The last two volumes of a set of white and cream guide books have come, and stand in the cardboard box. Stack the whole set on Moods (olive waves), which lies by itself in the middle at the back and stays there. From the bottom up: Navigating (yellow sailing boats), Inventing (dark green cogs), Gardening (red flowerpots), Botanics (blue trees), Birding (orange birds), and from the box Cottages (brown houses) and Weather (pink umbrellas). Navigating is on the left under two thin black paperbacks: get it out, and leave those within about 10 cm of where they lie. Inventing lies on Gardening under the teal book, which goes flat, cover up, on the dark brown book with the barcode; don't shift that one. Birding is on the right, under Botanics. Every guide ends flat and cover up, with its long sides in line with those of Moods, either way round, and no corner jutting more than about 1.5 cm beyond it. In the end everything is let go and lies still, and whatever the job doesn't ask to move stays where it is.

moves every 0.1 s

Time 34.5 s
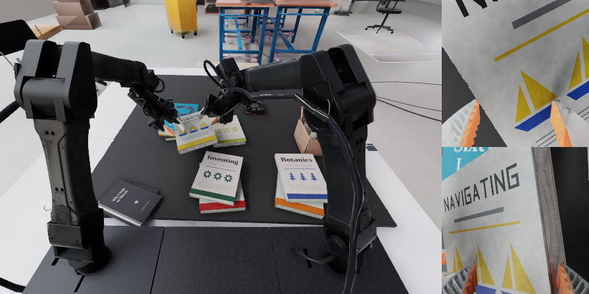C544 R487603392444577530582556510047 L462610383555583501583445491042

R511522481485482504500 L544476553518494493500
R511521480484482503500 L544474554519494493500
R511521479483483504500 L544472555520493493500
R512521478482483504500 L544471556521493493500
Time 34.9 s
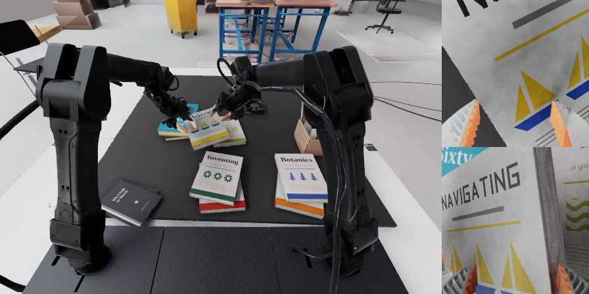C544 R497604399443578526582555516047 L472611389555584504584446496042

R512522477481483504500 L544470557521493493500
R513522477481484505500 L544469558521493493500
R512524476480484505500 L543469559522493492500
R510524473480485505500 L541469557522493492500
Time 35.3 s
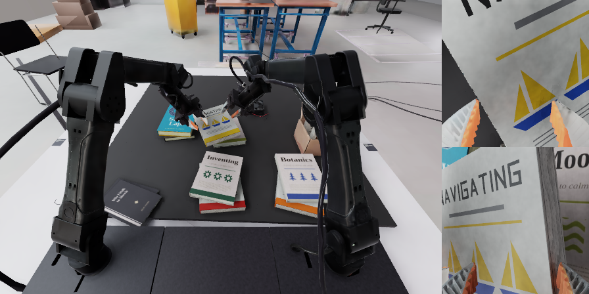C544 R505605405442578522581555520047 L481612394554584508584446499042

R502523469480487505500 L533469552521494492500
R498523466480488506500 L529470550521495493500
R494522466480489506500 L525471549521496493500
R493521468480490507500 L525471548521496493500
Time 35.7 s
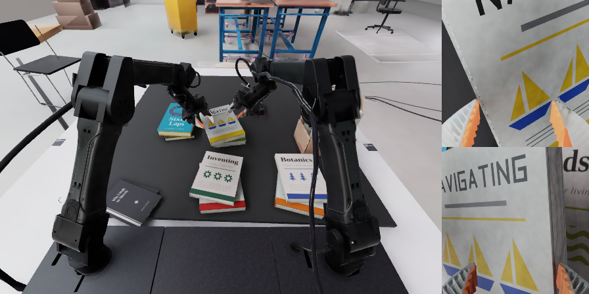C544 R512609408442579518581554524047 L487613399553584511584447503042

R492520468480491507500 L525471546521497492500
R491519467480492507500 L524470543521498492500
R489518467481493507500 L523471543521499492500
R488518467481493507500 L521471543521499492500
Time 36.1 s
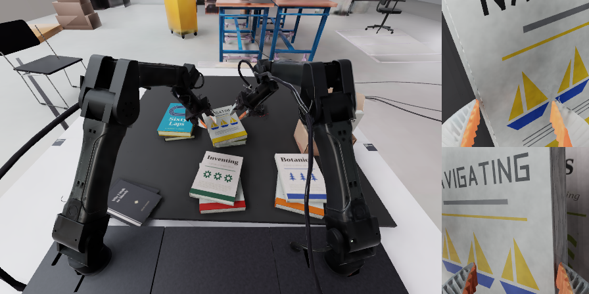C544 R514611410442580515580554525047 L489615401553584513584447505042

R488519467481494507500 L521472543521500492500
R487519468482494508500 L521471542521500492500
R486517466482494508500 L521469540521500492500
R485515466482494508500 L519467538521500492500
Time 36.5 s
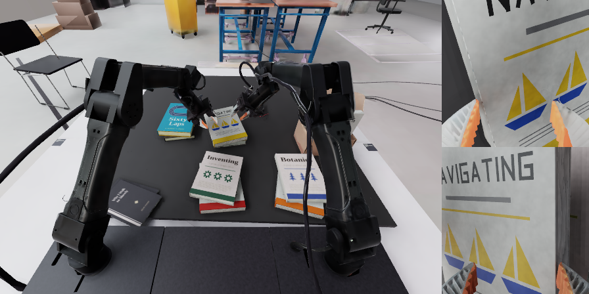C544 R515612410441580515580554525047 L490617403553584513584446505042

R484514466482494507500 L518466536521500493500
R483513465482495507500 L518465536521501493500
R483513465482495507500 L518466536521501493500
R483513465482495507500 L518465536521501492500
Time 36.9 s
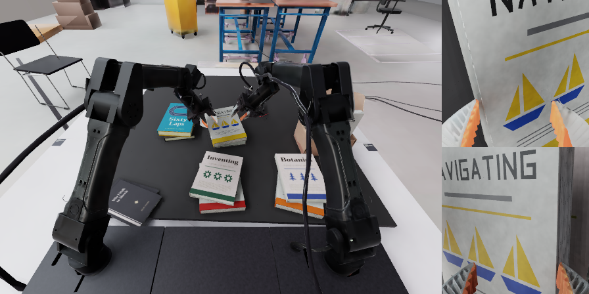C544 R515613410441580514580554525047 L490616404552584515585447505042

R484512466482495507500 L518467533519501492500
R483509468484495507500 L518471529517502491500
R488507474487496505500 L513477523514501493500
R503509483490500500500 L497491517508498498500
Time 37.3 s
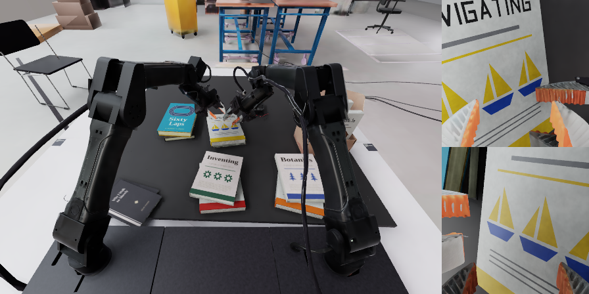C544 R507613404434575503573563526047 L499609408560577522580440494042

R512510491492502498500 L489499513505496501500
R515509496495503496500 L486501509502496502500
R512508498496502497500 L488503506501496503500
R508507499498501497500 L491503501500498503500
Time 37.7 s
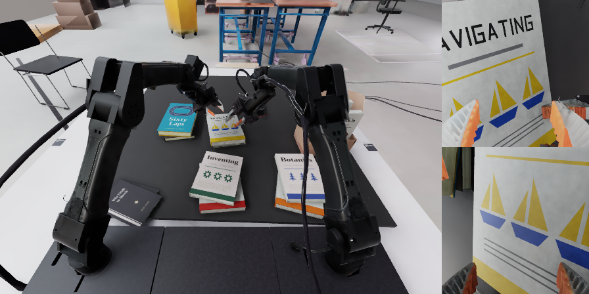C544 R509614402434575499573565521047 L497608412560575527579440493042

R503505499 L496502499
R501502500 L499500498
L500498498
L500498498
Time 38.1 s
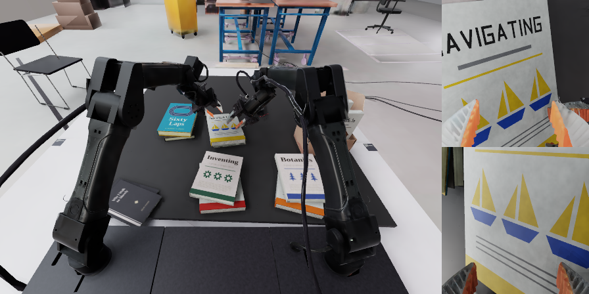C544 R510616401435576498575564519047 L496609412558577528581441494042

L501498498
L501497498
R500498501 L500498498
R500498501 L500497499
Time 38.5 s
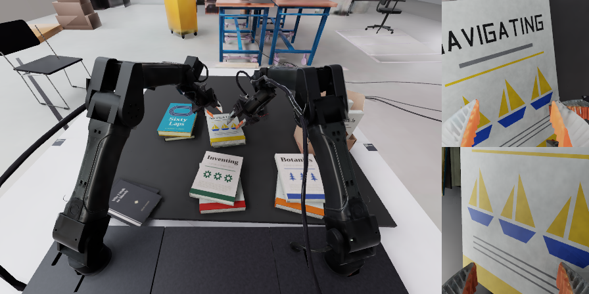C544 R510616401436577498575563520047 L496609412558577527581441494042

R499498501 L500497500
R499498501 L501498500
R500498501
R500498501
R507495509503501500500 L494497498502500499500
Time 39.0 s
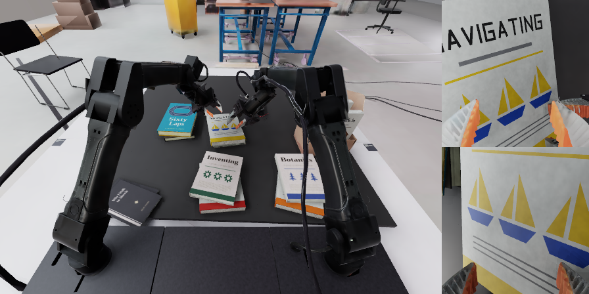C544 R510616401436577498575563520047 L496609412558577527581441494042

R514492517506501500500 L488495495503499498500
R521491522512502498500 L482505488497498500506
R526494524514503496500 L480512488494498501506
R525498520515503495500 L481520489491498502500
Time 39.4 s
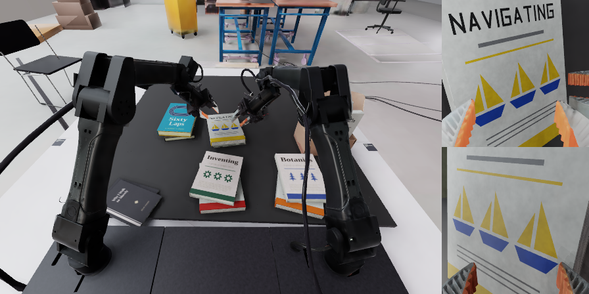C544 R516617406438578505577560522047 L490609408556578527582442497047

R516490516514502497500 L487522487490499502500
R506488513512501498500 L494524489491500501500
R500490511510500499500 L499526492493500500500
R499497507507500499500 L500529493494500500500
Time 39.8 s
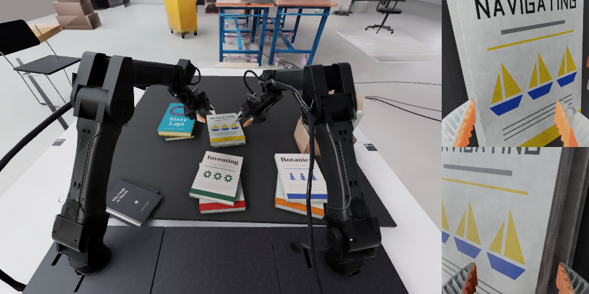C544 R519619408440579511579556525047 L488611406555580523582443501047

R499500504505501500500 L501531494494500500500
R500499504504501500500 L502530496494500500500
R499497504504501500500 L503529498495500500500
R499495505504501500500 L503532498494500500500
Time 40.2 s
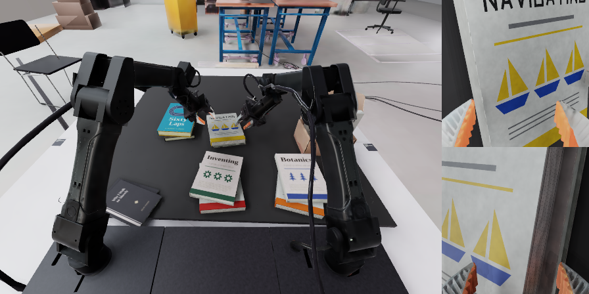C544 R519622408441580511579555526047 L488613405555581523583444502047

R499498504503501500500 L502535497494500500500
R498498503 L502536497494499500500
R498497503 L502532497494499500500
R498496502 L502529497494500500500
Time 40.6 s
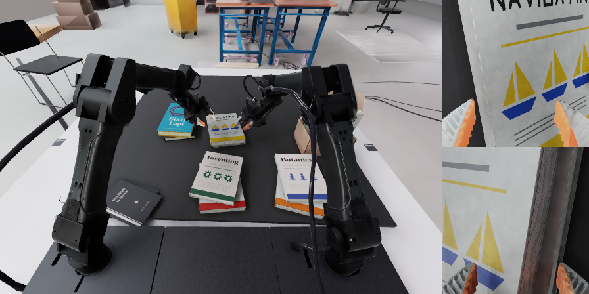C544 R519623408441580512579555526047 L488615406554581522583444502047

R498495502 L501528497494500500500
R498495502 L501526497495500500500
R498495501 L502524497495500500500
R498494501 L502524497495499500500
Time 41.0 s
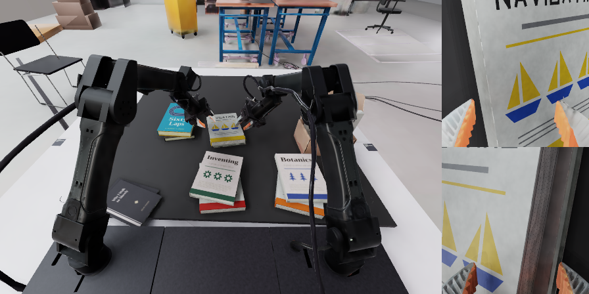C544 R519624408441580513579555526047 L488618405554581521583444503047

R498494501 L501521498495499500500
R498493502 L500513498497499500500
R498493502 L501504499
R499493502 L501498500
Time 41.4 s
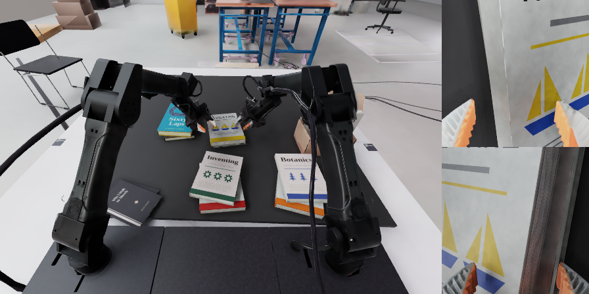C544 R519624408441580513580555526047 L488623405554582518583444506047

R500494501
R500497501
hold
hold
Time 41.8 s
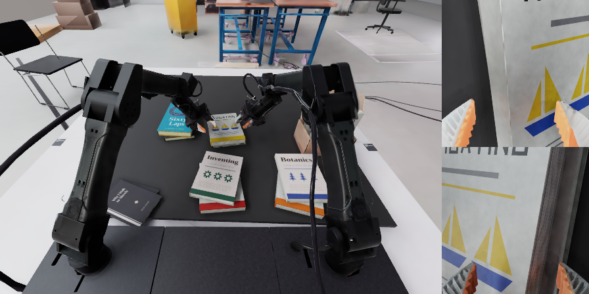C544 R519622408441579514579555527047 L488623405554582518583444506047

L500498500
L500497500
L500497500
L500497500
L500497500
L500497500
L500497501
L500498501
L500497501
L500498501
L500498500
R495502502 L505497502503501501500
R490502504 L509498503505502502500
R486502504500499500500 L514497504507502503500
R485505502 L516497505508502504500
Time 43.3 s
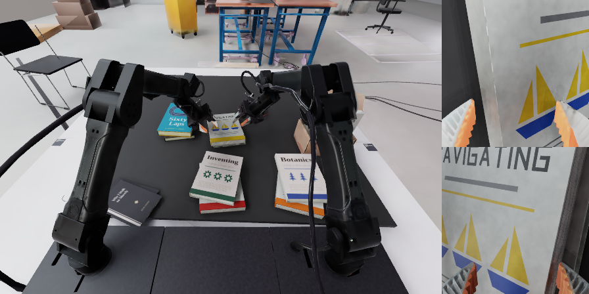C544 R517620410440579516579554528047 L490623405554582519583445504047

R485511496497498501500 L517496504507503501500
R485514493495497503500 L516494504506503499500
R482513491495496504500 L519492504506504496500
R479506492497495506500 L522487505507505495500
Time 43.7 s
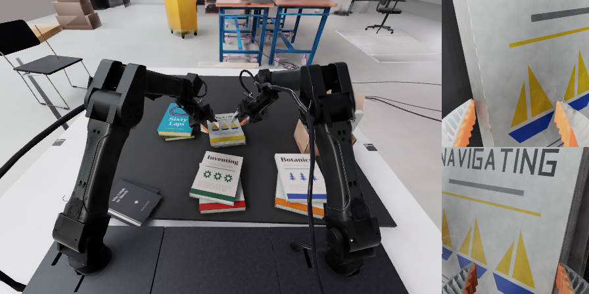C544 R516619410441579516579554528047 L491623404552583520585447503047

R475499492499494507500 L526482506509505493500
R475499492499494507500 L526483506509505493500
R476500492499494507500 L526483506509505493500
R476499492499495507500 L525483506508505493500
R476500492499495507500 L525483506508505493500
R476500492499494507500 L525483506508505493500
R476500492499494507500 L526483506509505493500
R476500492499494507500 L525483507508505493500
R476500493499495507500 L525483507508505493500
R478499494498493508500 L526477511508504491500
R479499495498493508500 L526473514508503490500
R480498496498492508500 L527469516508502489500
R481498495498492509500 L527467517508502488500
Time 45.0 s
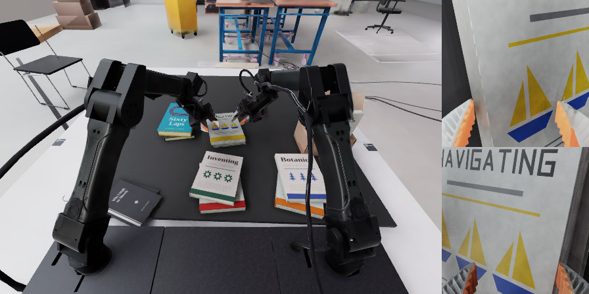C544 R515619411441579516579554528047 L491623405551583521585447504048

R482498494497491509500 L528467517508502488500
R482498492497491509500 L527468517507503488500
R482498492496490509500 L528470517507502488500
R482498491495489510500 L529473517508501489500
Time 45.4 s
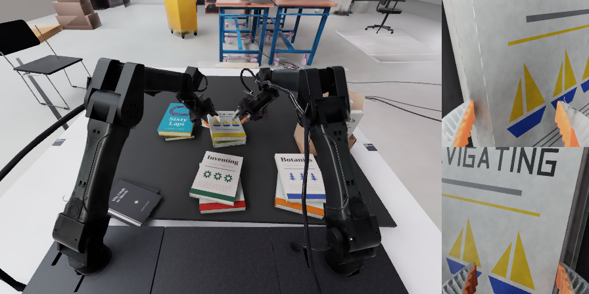C544 R517619414441579516579553531047 L492618408553582524583445506048

R482498490494489510500 L528479516507501489500
R481498486494490510500 L527482514507502490500
R481498484494491510500 L527482514508503491500
R480498483494492510500 L526484513508504491500
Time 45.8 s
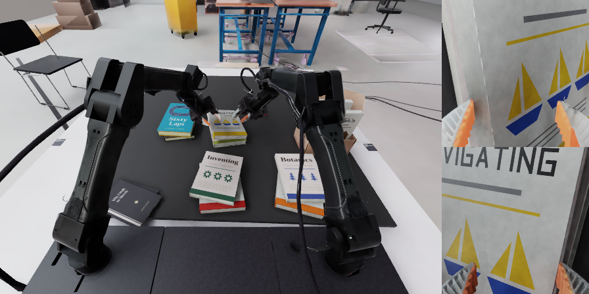C544 R517619415440579514578553533047 L493617409553581525582444508048

R480498484494493510500 L526485512508504491500
R480498483494493510500 L526485512508504492500
R479498484494493510500 L526485512508504492500
R479498483494493510500 L526485512508504492500
R479498483494493510500 L526485512508504492500
R481500482492491510500 L525490511507502492500
R482501481491490510500 L524494510506501492500
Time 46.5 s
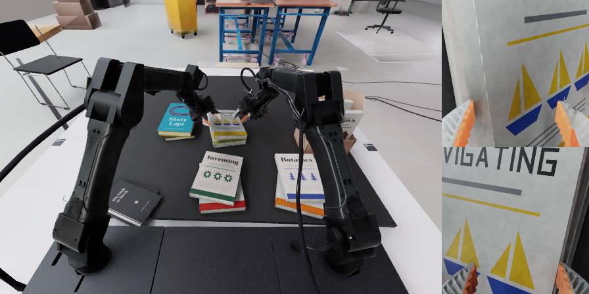C544 R517619415440579514578553534047 L493617409553581525582443509048

R483502480491489510500 L523497510506500493500
R483503477490490510500 L522500509506500493500
R483504476490490510500 L521502508505499494500
R484505477489490509500 L520502508505499494500
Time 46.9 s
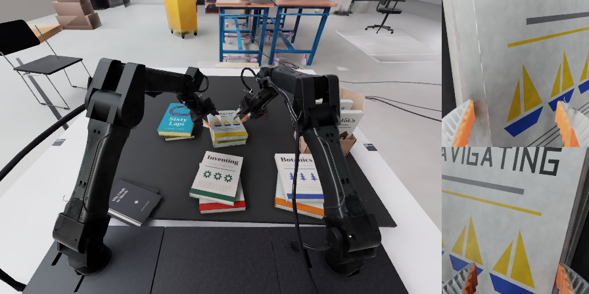C544 R517619415439579510576554537047 L493619408552581525581443514048

R483505478489488509500 L521497509506497494500
R483505478489487509500 L521492509508495493500
R483505477489489509500 L520489510508496493500
R485506475489491509500 L520483512509498493500
